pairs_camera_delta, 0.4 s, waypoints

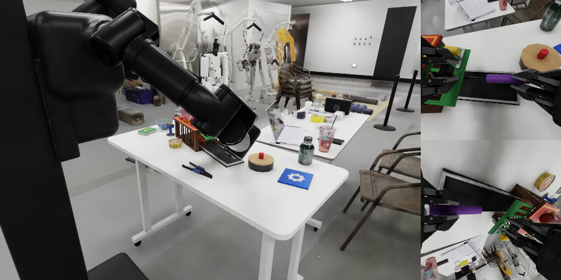R 109 49 1180, 2 17 98, 58 -80 13, 20. L 28 -50 1267, 40 74 55, -75 61 -27, 24. Camera 542, 0 -93 -36

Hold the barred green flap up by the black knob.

R: position x=+78 y=+38 z=-118 rotation rx=-0.3 ry=+0.8 rz=+0.0 grip=-20 | L: position x=+0 y=+0 z=+0 grip=-7
